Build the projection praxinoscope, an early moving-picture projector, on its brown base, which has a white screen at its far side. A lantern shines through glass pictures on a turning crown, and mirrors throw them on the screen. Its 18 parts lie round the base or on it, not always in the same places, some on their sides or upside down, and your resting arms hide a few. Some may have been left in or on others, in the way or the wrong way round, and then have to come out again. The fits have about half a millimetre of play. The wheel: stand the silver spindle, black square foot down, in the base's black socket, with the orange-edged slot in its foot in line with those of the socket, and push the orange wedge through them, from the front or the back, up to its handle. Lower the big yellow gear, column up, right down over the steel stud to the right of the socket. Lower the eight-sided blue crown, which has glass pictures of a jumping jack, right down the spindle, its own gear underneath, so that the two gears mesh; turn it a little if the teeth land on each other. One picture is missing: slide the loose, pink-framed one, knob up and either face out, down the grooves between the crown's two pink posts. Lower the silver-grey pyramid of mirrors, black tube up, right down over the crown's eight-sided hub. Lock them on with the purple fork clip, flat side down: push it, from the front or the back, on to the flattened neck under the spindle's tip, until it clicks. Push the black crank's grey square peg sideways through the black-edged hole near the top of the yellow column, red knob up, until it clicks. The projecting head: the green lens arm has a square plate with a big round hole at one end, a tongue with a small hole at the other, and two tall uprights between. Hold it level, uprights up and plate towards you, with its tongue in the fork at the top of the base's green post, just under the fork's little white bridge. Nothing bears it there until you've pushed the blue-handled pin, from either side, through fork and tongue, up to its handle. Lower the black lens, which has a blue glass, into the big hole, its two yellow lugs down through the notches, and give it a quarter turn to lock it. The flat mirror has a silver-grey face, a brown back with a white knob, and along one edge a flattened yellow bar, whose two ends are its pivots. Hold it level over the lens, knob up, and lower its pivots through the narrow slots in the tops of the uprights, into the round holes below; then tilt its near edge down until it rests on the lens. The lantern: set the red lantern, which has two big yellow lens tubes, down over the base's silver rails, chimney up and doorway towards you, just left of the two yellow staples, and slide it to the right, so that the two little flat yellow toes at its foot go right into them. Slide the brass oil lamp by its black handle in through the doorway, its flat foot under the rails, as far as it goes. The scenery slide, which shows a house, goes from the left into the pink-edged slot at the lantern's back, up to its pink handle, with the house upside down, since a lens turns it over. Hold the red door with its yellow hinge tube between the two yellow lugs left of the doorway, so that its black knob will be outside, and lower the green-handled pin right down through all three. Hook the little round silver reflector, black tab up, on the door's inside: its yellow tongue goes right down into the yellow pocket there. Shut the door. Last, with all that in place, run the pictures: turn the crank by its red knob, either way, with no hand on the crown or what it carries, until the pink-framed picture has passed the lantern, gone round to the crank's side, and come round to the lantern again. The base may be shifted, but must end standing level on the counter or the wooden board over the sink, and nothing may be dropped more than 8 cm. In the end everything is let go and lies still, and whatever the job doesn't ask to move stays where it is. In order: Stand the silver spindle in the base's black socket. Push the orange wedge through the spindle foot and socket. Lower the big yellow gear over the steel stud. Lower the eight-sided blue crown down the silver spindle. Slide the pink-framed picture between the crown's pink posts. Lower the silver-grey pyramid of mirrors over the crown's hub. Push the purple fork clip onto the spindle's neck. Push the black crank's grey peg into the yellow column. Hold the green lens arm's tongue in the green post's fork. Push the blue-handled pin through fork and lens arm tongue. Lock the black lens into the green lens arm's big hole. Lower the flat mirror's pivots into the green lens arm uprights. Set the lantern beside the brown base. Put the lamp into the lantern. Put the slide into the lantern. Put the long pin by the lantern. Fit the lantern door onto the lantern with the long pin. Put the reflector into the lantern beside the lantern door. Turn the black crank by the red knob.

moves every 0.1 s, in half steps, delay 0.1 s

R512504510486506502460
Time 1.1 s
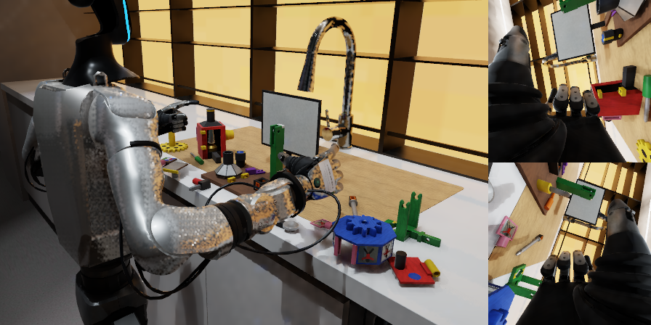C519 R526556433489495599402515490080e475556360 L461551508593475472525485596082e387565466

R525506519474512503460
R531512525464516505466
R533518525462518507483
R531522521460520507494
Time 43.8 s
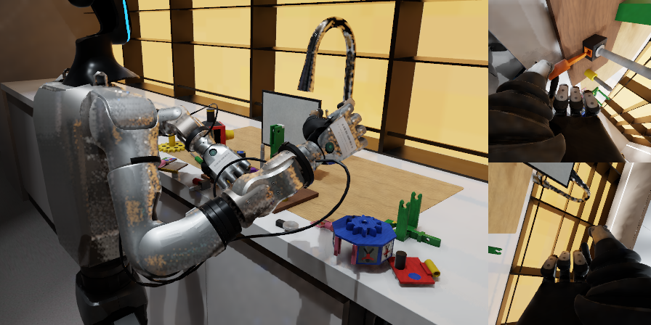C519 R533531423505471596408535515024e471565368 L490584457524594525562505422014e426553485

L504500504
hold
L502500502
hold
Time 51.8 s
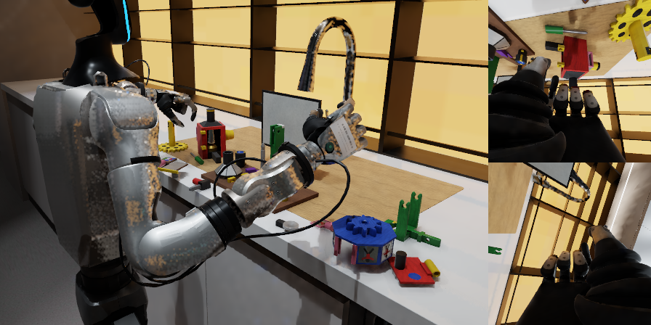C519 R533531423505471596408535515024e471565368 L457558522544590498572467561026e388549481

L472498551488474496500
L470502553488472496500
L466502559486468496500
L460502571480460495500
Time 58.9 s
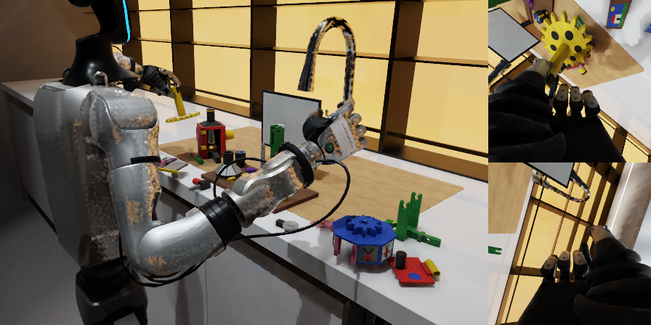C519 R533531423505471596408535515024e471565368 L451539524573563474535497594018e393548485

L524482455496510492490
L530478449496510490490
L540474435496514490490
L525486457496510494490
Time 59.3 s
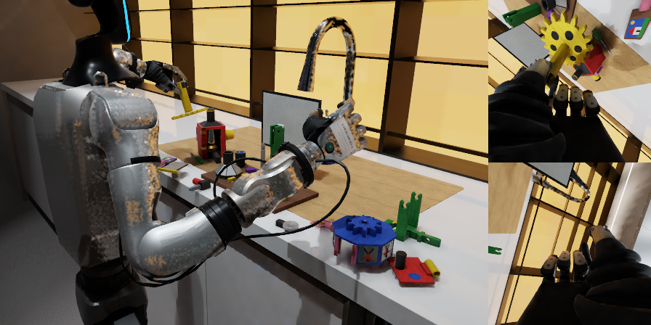C519 R533531423505471596408535515024e471565368 L456536516574559468541497591018e394547485

L525490457494510496490
L532488449492512496490
L542484437492514494490
L527496459494508498490
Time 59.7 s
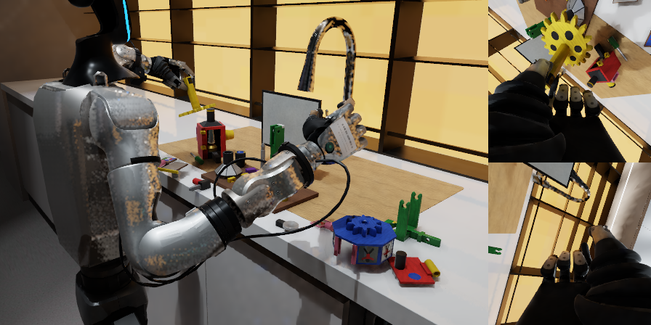C519 R533531423505471596408535515024e471565368 L463532505573556460550497587018e399546488

L529500459494508498490
L536494453494510496490
L546490440494514494490
L529500463494508498490
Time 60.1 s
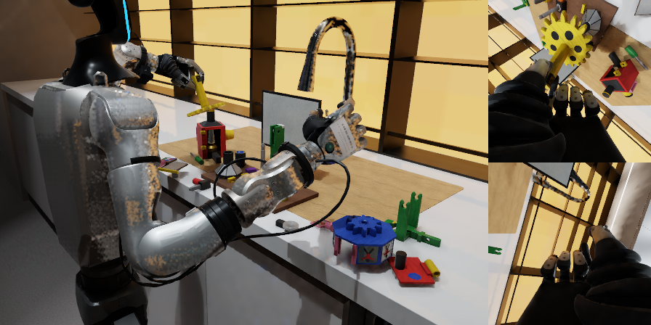C519 R533531423505471596408535515024e471565368 L469530497572553455555497583018e404544489

L531502463494508500490
L539498457494510500490
L550496442494514498490
L533506465494508500490
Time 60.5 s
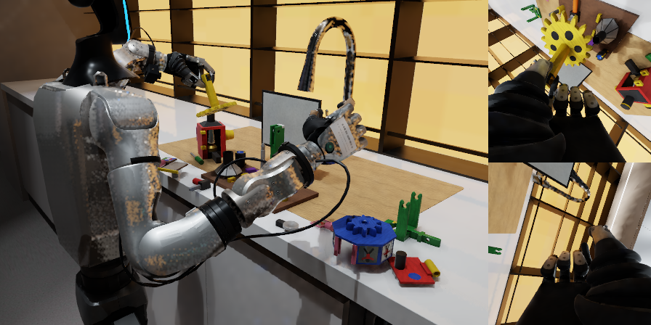C519 R533531423505471596408535515024e471565368 L476528489568551448562497579018e412542491

L535508465496510502490
L543502459498512500490
L554500446498516500490
L537504469498508502490
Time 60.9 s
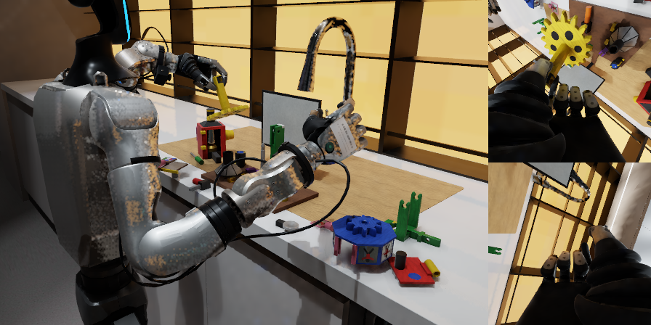C519 R533531423505471596408535515024e471565368 L483529479563551441569497572018e420541491

L539506473498506502490
L547504466500510502490
L558504454502516502490
L541504473502508500490
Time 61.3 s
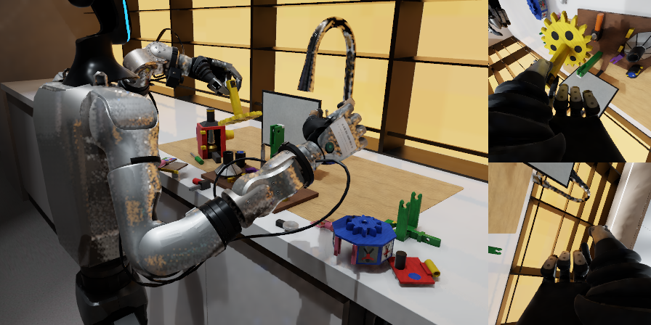C519 R533531423505471596408535515024e471565368 L490530471557552436575499566018e428541489

L543508474504510502490
L551510468506514502490e530490489
L563514456508518504490
L543512468504514504490
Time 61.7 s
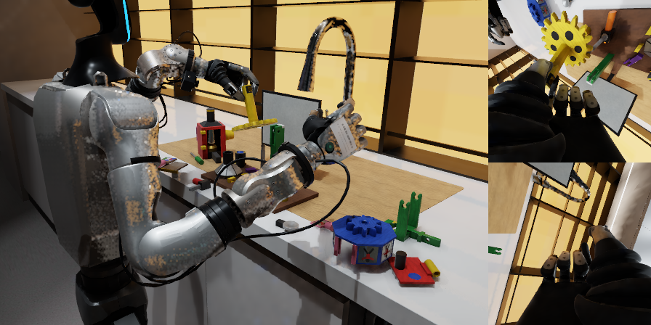C519 R533531423505471596408535515024e471565368 L500532464549556433581499558018e435540486

L543520472508514506490
L551524474514516506490
L557528470516520507490
L551532482520516507490
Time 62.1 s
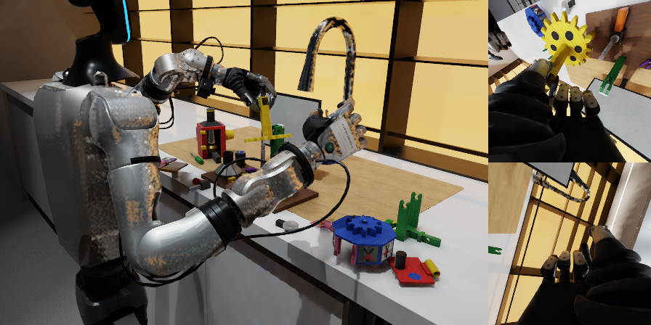C519 R533531423505471596408535515024e471565368 L507537459539562432587500550018e439539484

L544534490520514507490
L536530493520512507490
L526520497514508504490
L518516501514506502490
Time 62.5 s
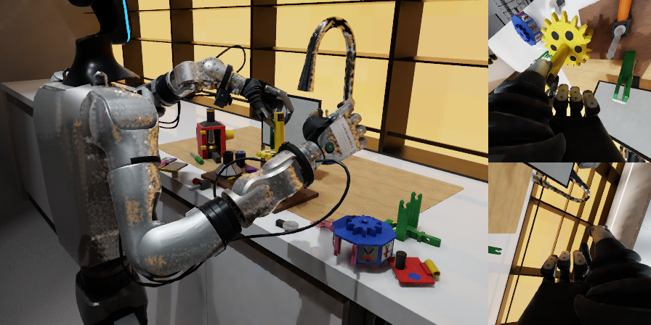C519 R533531423505471596408535515024e471565368 L514544456530571436591500542018e443537481

L512512504512504502490
L512510504512504502490
L510506502510504500490
L510504502510502500490
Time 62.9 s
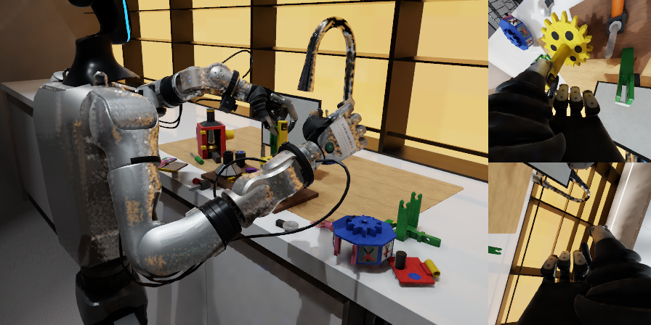C519 R533531423505471596408535515024e471565368 L516548457526577441592500539018e444537480

L510502502508502500490
L510502502508502500490
L508500502506502500490
L506494500
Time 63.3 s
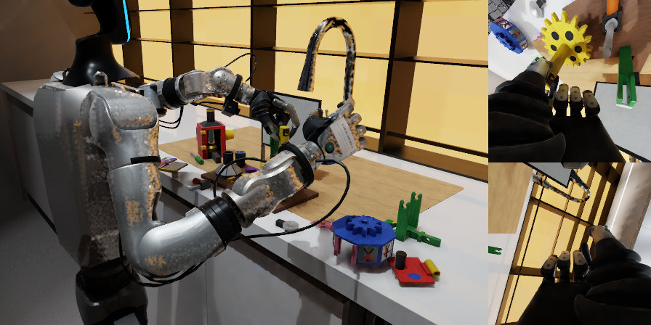C519 R533531423505471596408535515024e471565368 L516551457523580445592499538018e445536480

L506490500
L504488500
L504488500
L504488498
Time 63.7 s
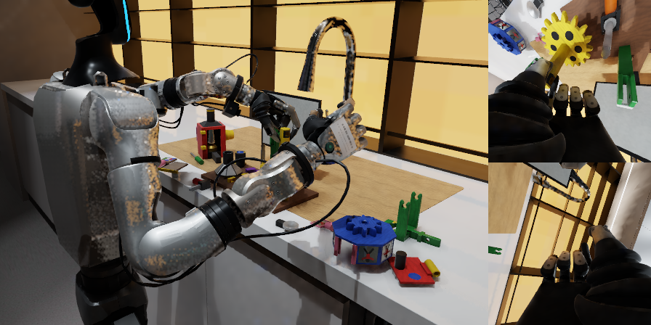C519 R533531423505471596408535515024e471565368 L517552457522581446593499537018e445536480

L504488498
L504488500
L504490502
L502494500
hold
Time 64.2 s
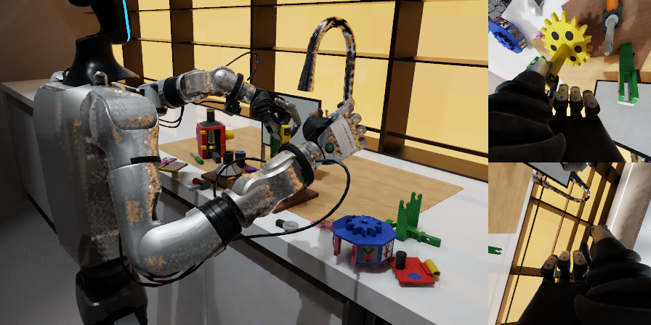C519 R533531423505471596408535515024e471565368 L517550457523581446593498538018e445536480

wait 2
L500504500502500498490
L500508500504498496490
L500508500
L500506502
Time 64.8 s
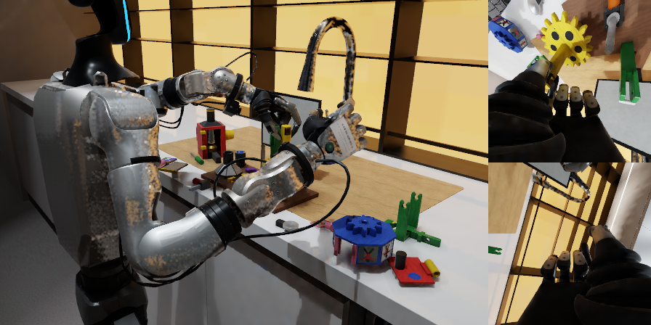C519 R533531423505471596408535515024e471565368 L517550457525581447593496538018e445536480

L500504502
L500506502
L500506500
L500504500
hold
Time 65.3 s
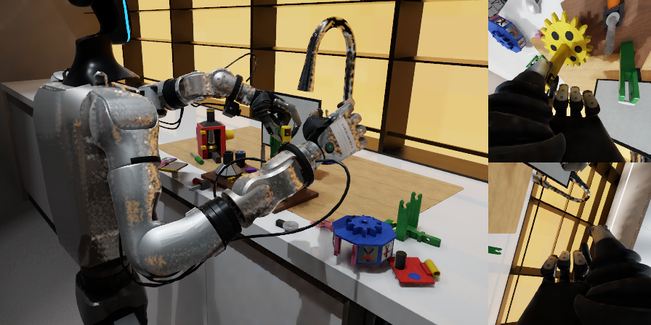C519 R533531423505471596408535515024e471565368 L517551457525581447592496538018e445537480

L500504500
L500504502
L500504500
L500504500
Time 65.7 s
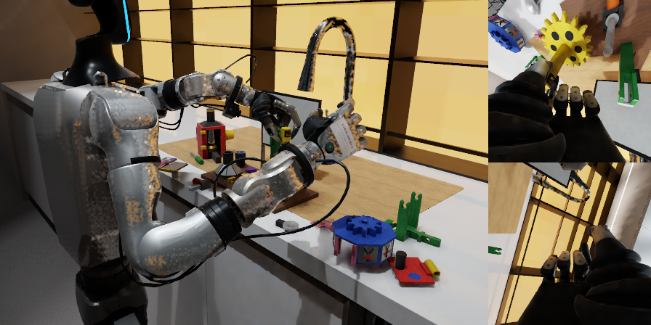C519 R533531423505471596408535515024e471565368 L517551457525581447592496539018e445537480

L500504500
L500504500
L500502500
L500504500
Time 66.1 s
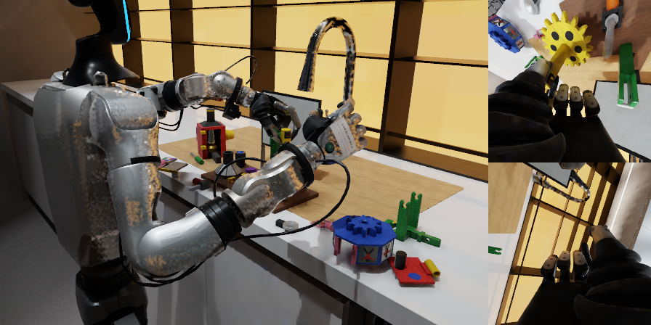C519 R533531423505471596408535515024e471565368 L517552457525581447592496539018e445538480

hold
L500504500
L500504500
L500506500
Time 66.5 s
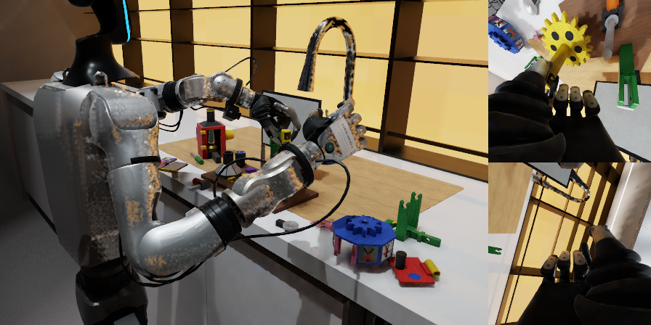C519 R533531423505471596408535515024e471565368 L517553457525581447592496539018e445538480

L500508500
L500512500
L500514500
L500514500
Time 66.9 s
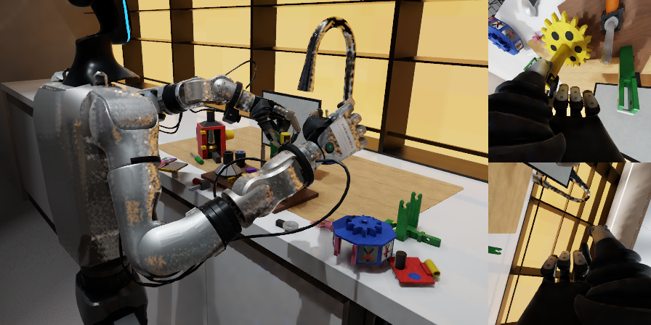C519 R533531423505471596408535515025e471565368 L517555457525581447592496538018e444539480

L500512500
L502514500
L502516500
L500514500
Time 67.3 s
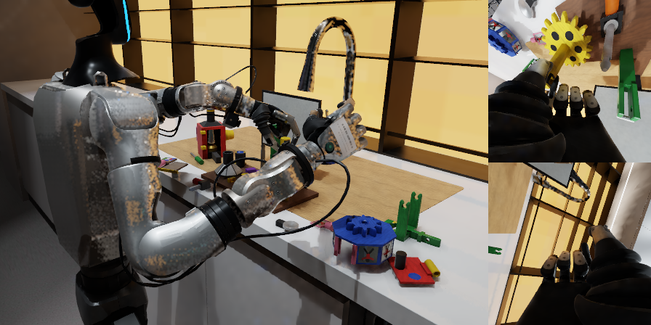C519 R533531423505471596408535515025e471565368 L517558457525581447592496539018e444541479

L500514500
L500514500
L502514500
L502514500
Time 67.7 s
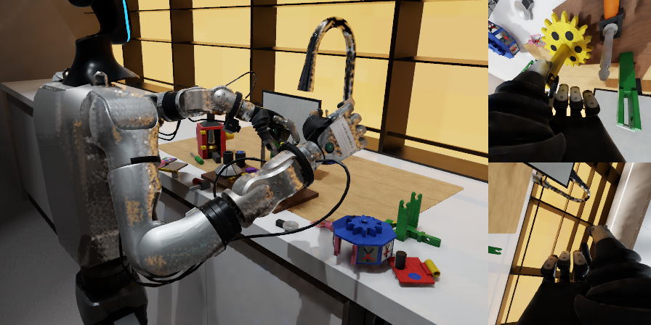C519 R533531423505471596408535515025e471565368 L517560457525581447592496538018e443542479

L500516500
L500514500
L502512500
L502514500
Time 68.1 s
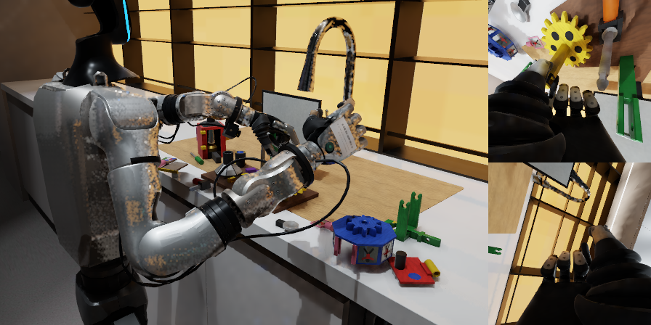C519 R533531423505471596408535515025e471565368 L517562457525581447592496539018e443544479

L500510500
L500500500
hold
hold
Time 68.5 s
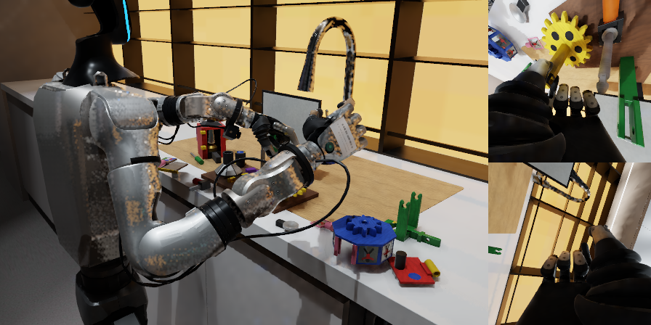C519 R533531423505471596408535515025e471565368 L517563457525581447592496538018e443544479

hold
L500500500500500500516
L500500500500500500516
L500500500500500500509
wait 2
